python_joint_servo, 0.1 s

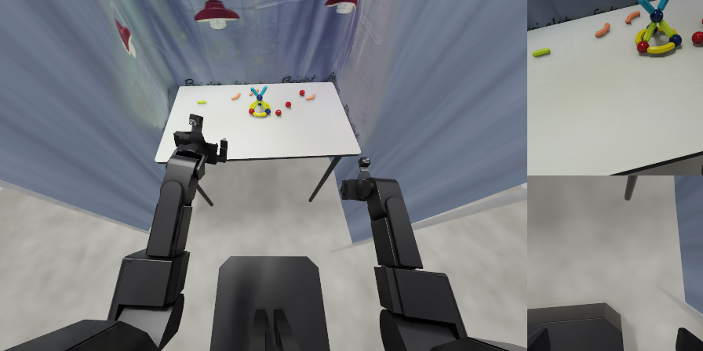R joints 2 9 -6 -95 -10 1 71, 477 -293 101, 37 -3 -93, -8 -100 0, 65. L joints 3 -8 -4 105 0 -4 -39, 589 203 266, 92 -6 -38, -13 -98 -15, 99. Torso joints 0. Base. Camera 220 26 672, 50 0 -87, 0 -100 -1
right.servo_j([0.038, 0.165, -0.107, -1.654, -0.167, 0.009, 1.248])
right.gripper.move(0.065)
left.servo_j([0.054, -0.136, -0.067, 1.829, 0.007, -0.071, -0.689])
left.gripper.move(0.099)
torso.move(0.000)
base.move(0.000, 0.000, 0.000)

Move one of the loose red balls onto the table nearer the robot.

base.move(0.010, -0.002, 0.007)
